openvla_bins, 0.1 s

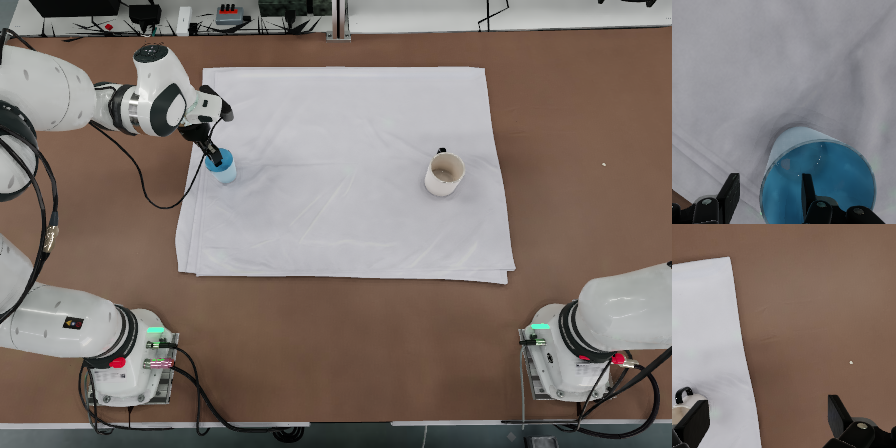R 572 -440 798, 2 35 94, 99 12 -6, 89. L -344 -186 1115, 8 44 89, 66 65 -38, 50. Camera 1029, -1 -37 -93

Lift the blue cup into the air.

128 128 128 128 128 128 255 128 128 128 127 128 128 143
